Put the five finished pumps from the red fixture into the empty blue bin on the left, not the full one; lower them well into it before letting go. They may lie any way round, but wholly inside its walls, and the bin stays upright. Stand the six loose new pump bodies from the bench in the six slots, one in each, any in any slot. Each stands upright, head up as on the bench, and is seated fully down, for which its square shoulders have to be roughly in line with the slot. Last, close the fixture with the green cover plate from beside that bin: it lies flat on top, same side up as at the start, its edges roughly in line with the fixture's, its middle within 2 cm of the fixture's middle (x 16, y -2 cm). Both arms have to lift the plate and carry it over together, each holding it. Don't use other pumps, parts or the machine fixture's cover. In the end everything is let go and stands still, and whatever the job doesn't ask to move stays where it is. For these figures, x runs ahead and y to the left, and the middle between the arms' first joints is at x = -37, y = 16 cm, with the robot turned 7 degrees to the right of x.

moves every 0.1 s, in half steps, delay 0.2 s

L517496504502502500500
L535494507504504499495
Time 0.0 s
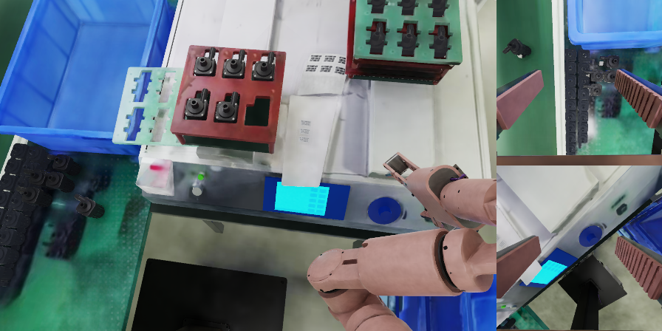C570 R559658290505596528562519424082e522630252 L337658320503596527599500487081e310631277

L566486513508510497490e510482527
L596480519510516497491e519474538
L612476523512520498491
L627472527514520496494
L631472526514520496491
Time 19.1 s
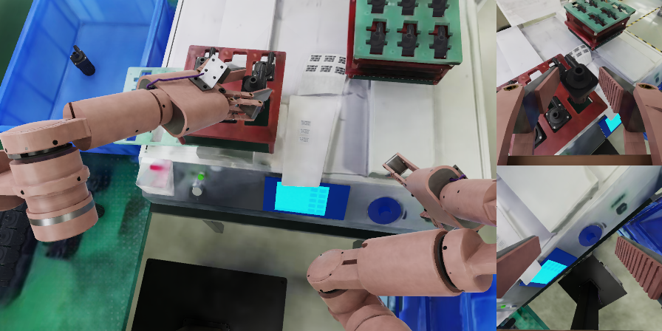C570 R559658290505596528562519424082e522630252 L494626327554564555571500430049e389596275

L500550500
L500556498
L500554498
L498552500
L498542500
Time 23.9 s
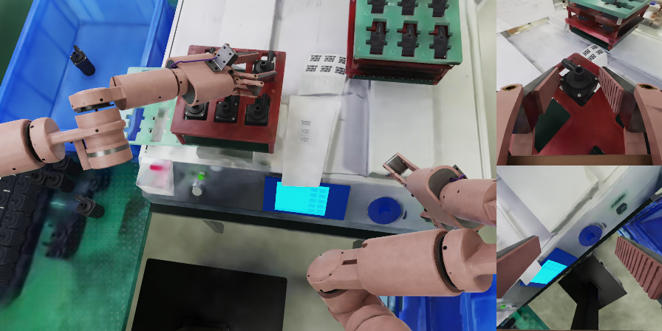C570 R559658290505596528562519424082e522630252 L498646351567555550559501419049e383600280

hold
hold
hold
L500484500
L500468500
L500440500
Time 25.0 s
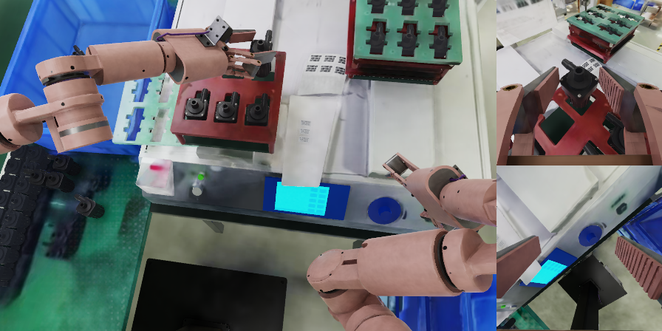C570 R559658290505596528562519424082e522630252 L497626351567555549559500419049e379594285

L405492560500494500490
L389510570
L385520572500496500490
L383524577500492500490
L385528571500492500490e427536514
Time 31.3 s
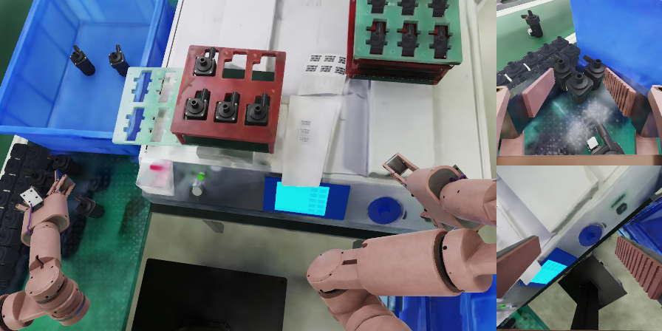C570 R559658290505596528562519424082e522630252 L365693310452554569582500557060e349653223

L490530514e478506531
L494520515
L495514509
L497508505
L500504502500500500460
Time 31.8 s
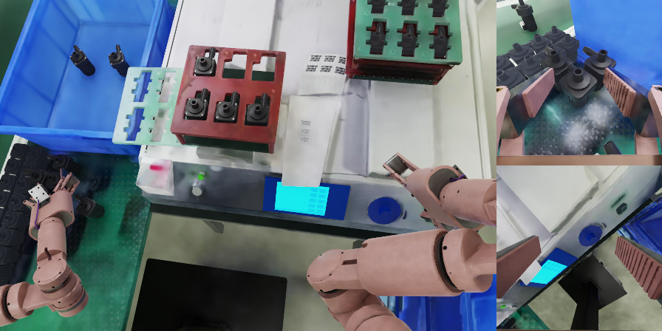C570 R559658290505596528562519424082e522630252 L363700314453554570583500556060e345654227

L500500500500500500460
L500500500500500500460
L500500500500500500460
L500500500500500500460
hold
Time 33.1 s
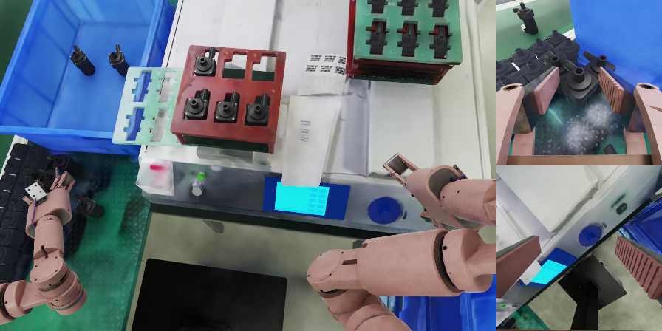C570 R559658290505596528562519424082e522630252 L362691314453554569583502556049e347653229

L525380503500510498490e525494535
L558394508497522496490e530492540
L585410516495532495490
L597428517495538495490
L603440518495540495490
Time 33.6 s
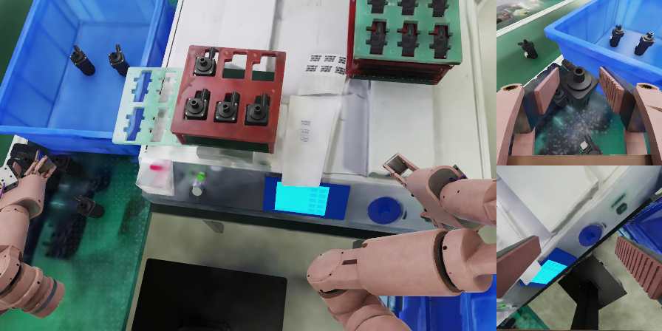C570 R559658290505596528562519424082e522630252 L373666316465557574591502541049e352651234

L604444520496538499490
L606442524496538499490
L605442528498538498490
L605442532500538498490
L604442536500536498490
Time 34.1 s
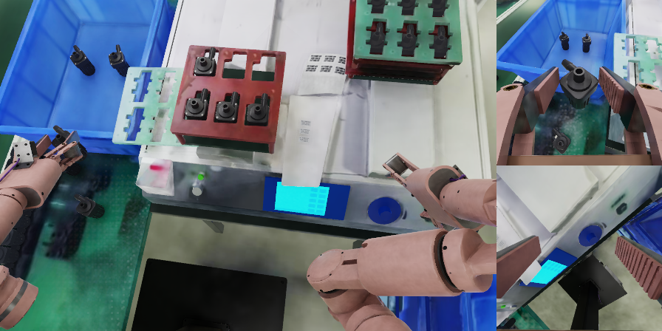C570 R559658290505596528562519424082e522630252 L402650322495561579600502504049e364645245

L602442538502534498490e530458569
L603442542504532499490e521454576
L602438549506532499490
L601440547506532497490
L601442545504532497490e510442573
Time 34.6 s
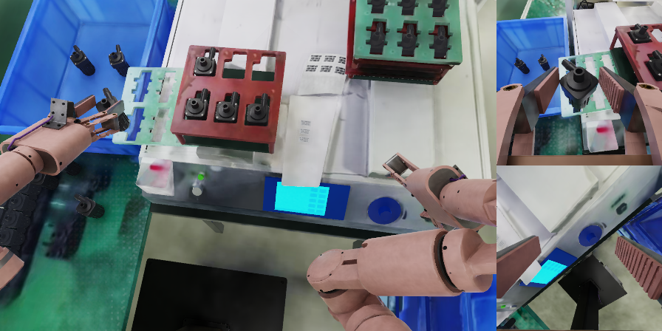C570 R559658290505596528562519424082e522630252 L434634334526560576595501468049e372632262

L603446544504530497490e503434580
L605450544506530499490
L610462539504532499490
L614470537502530498490e507428552
L618480532502528498490e509420549
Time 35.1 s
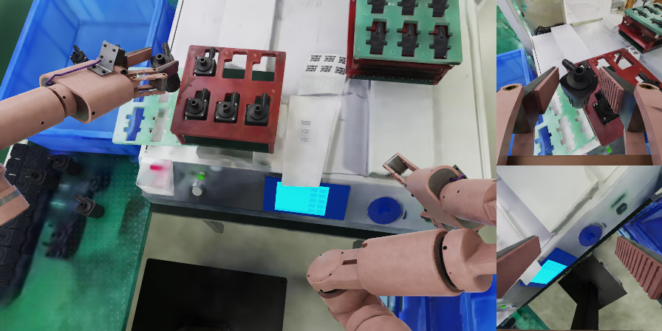C570 R559658290505596528562519424082e522630252 L465622344549557566580500440049e377615275

L615490530504528499490
L606496522502524500490
L595504517500520500490
L566502511502514498490
L539500505502508498490e516454500
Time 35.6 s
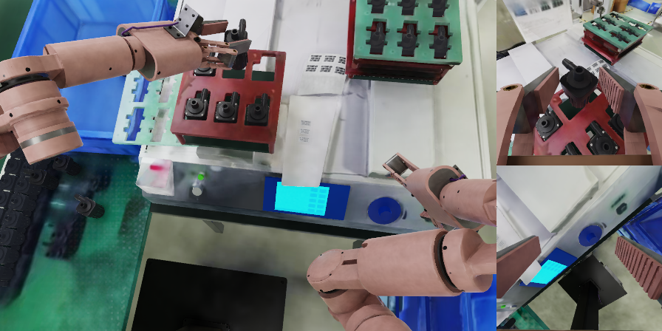C570 R559658290505596528562519424082e522630252 L494622351564556553564500423049e382598281

L518502501e506470503
L502498502
hold
hold
hold
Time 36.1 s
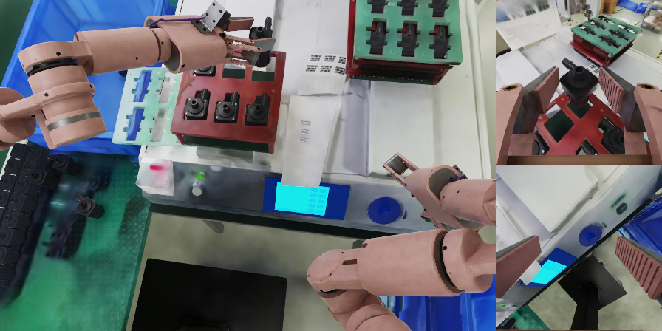C570 R559658290505596528562519424082e522630252 L497622351566555551562500421049e385592281

L500510500
L502520500
L502536500502500498490
L500544498
L498556498
L500556500
L500554498
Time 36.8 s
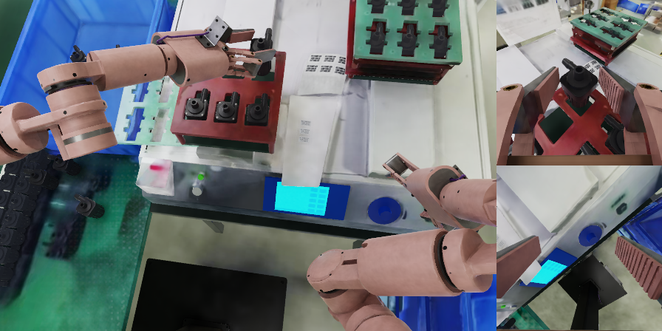C570 R559658290505596528562519424082e522630252 L498631351566554552562500421049e384597280

L498556498
L500542500e495504505
L500532500e495498507
L498522502
L500516498
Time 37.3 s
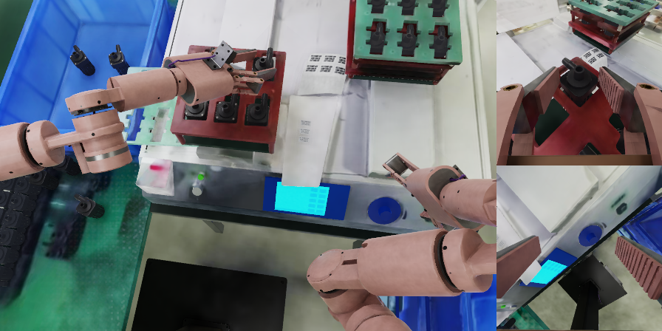C570 R559658290505596528562519424082e522630252 L497644351566554552562499422049e383601279

L500508500
hold
hold
hold
L500500498500498500514
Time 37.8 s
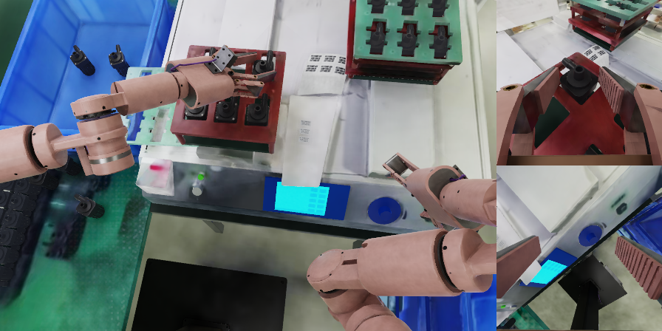C570 R559658290505596528562519424082e522630252 L498646351566554552562500421049e383601279

L500498498500498500513
L500500500500500500511
hold
hold
hold
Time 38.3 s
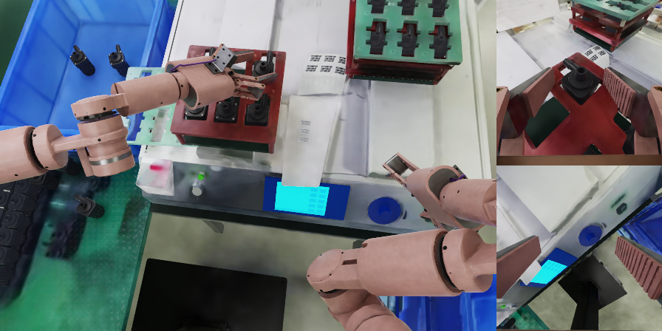C570 R559658290505596528562519424082e522630252 L498646351566554552562500422060e383602279

L495486497
L493472495
L485458494
L475444491498500502500
L443458498493502509500
L418474505490504514500
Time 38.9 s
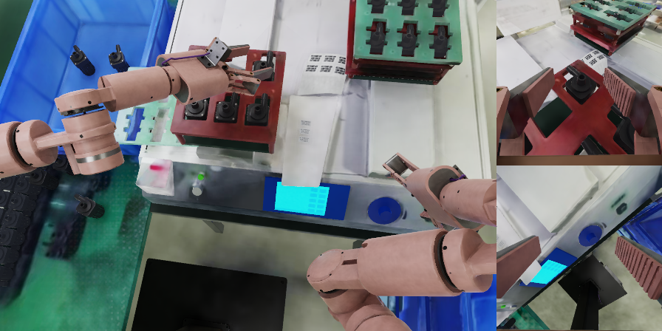C570 R559658290505596528562519424082e522630252 L494638349565555552563500422060e378602283

L405482513488502516500
L395490517486502518500
L415498516488502516500
L438506517491500511500
L469514512495500507500
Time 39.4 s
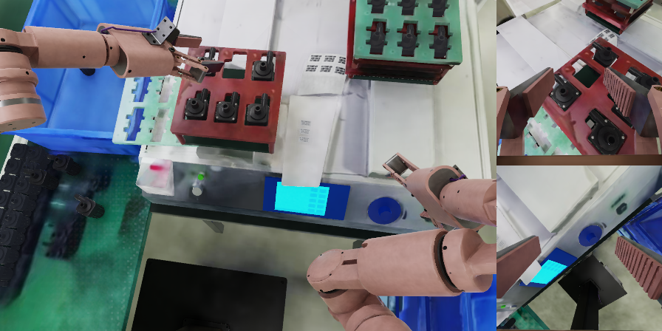C570 R559658290505596528562519424082e522630252 L470634351557570543560500420060e367599292

L495522511
L503514504e507512493
Le505510493
hold
hold
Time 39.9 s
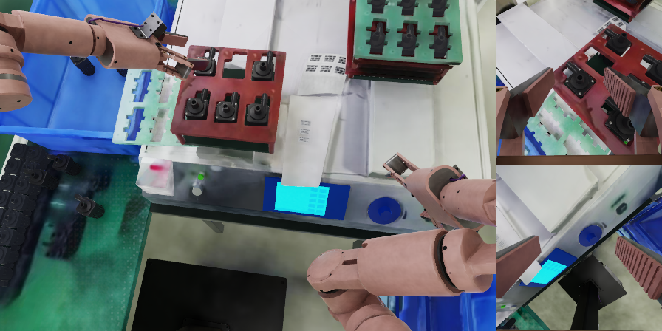C570 R559658290505596528562519424082e522630252 L466637353555573541560500420060e366599293

hold
L503514504
L507528507
L509532507
L509530505
L506524503
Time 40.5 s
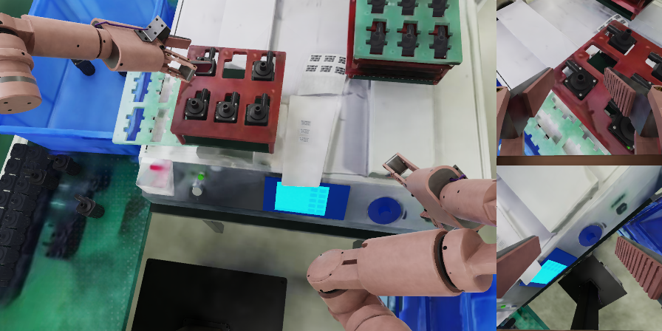C570 R559658290505596528562519424082e522630252 L468642355555573541560500420060e366600292

L505520503
L504514501
L502510502e509510491
L502508502e509510491
L502506500
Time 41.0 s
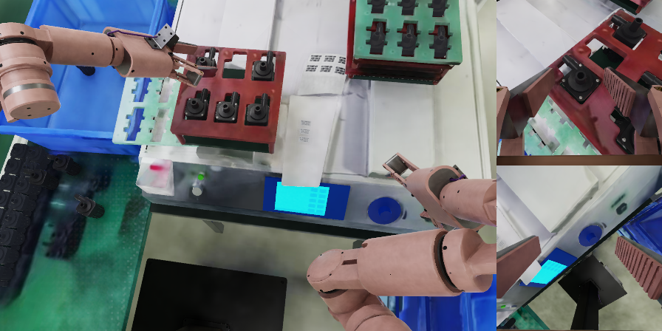C570 R559658290505596528562519424082e522630252 L469646355555573541560500420060e368601291

L500502500500500500460
L500502500500500500460
L500502500500500500460
L500500500500500500460
L500500500500500500460
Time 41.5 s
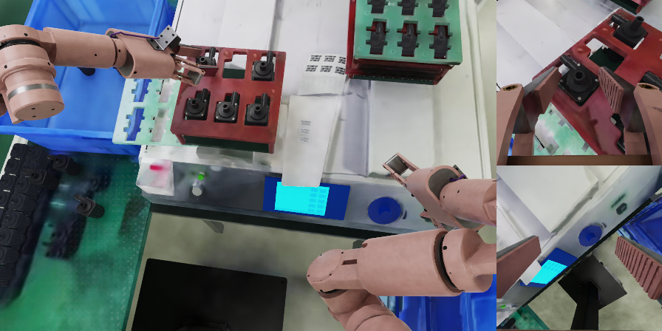C570 R559658290505596528562519424082e522630252 L469647355555573541560500420049e369602290

hold
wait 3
L500484500
L500468500
L502440500
L500416502
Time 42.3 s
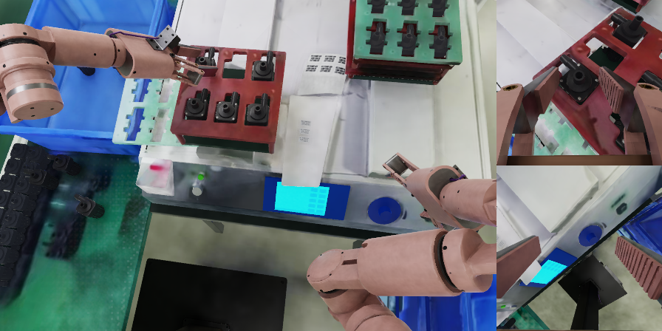C570 R559658290505596528562519424082e522630252 L469643355554574540560499420049e369599291

L497410505
L493412505502496500490
L458442516502488500490e495494505
L429468526500482500490e475524508
L404504534498476498490
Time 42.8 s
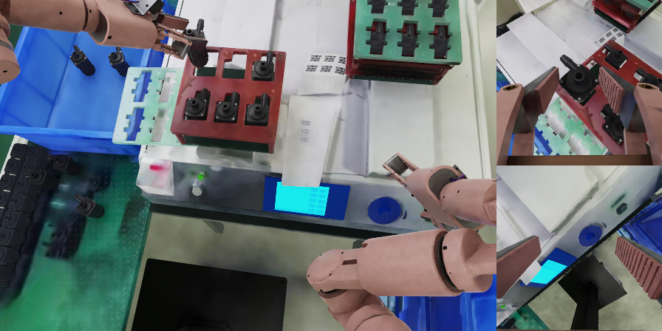C570 R559658290505596528562519424082e522630252 L462624357552573544564501424049e367594293

L386524540500472500490
L384540540500474500490
L386550540500474500490
L390564537500474500490
L392572535500476500490
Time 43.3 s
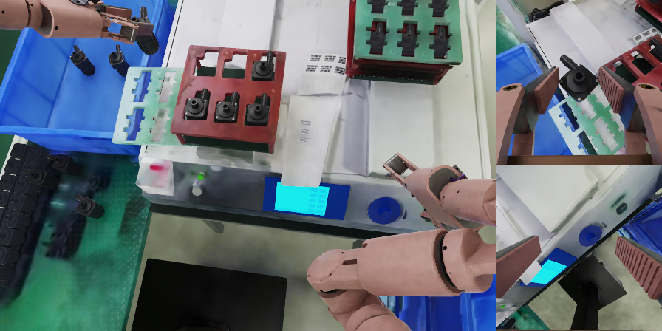C570 R559658290505596528562519424082e522630252 L435630367540573555580500440049e355606294

L399582532500478500490
L405590531500480500490
L413602526498482500490
L418610523498484502490
L428616520498486502490
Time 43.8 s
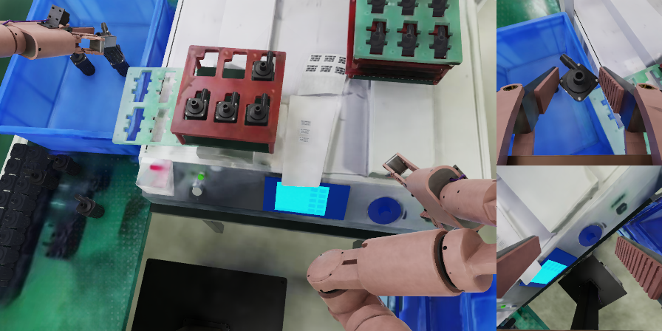C570 R559658290505596528562519424082e522630252 L407655377528573563591500459049e339623288

L436622519498488500490
L455618512500492500490
L469614506500494500490
L484588500
L494564499
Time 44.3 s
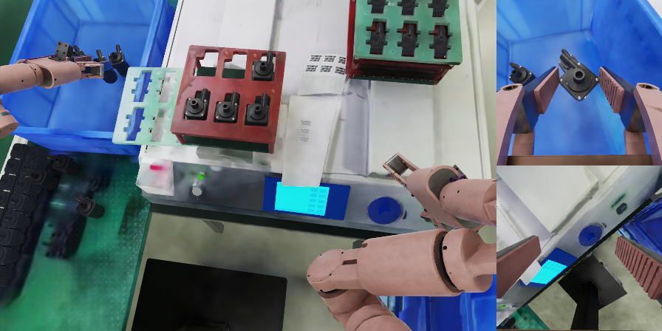C570 R559658290505596528562519424082e522630252 L394686381522573565594500467049e332633280

L500538500
L500524498
L502510500
hold
hold
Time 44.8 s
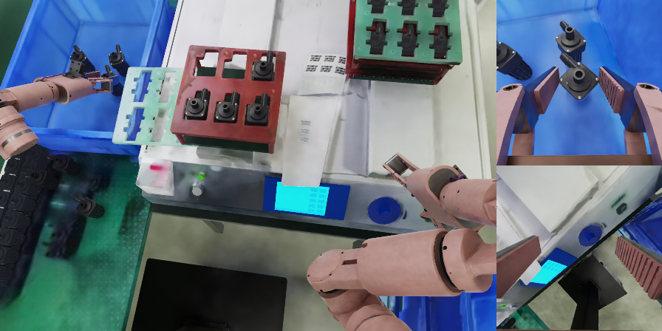C570 R559658290505596528562519424082e522630252 L393694381522573565595500467049e332636277

hold
L500500500500500500514
L500498500500500500513
L500498500500500500511
hold
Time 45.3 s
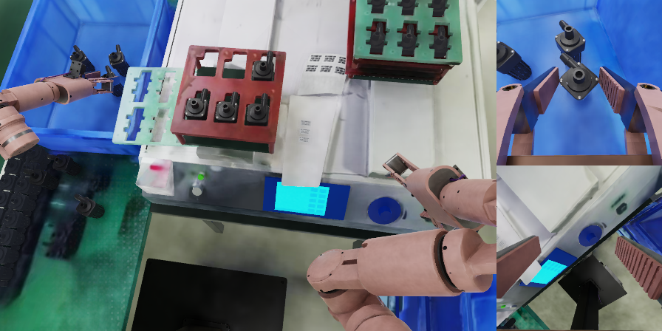C570 R559658290505596528562519424082e522630252 L393694381522573565595500467058e333636277

hold
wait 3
L499486496
L497472492
L497446480504500499500
L496426468506500497500
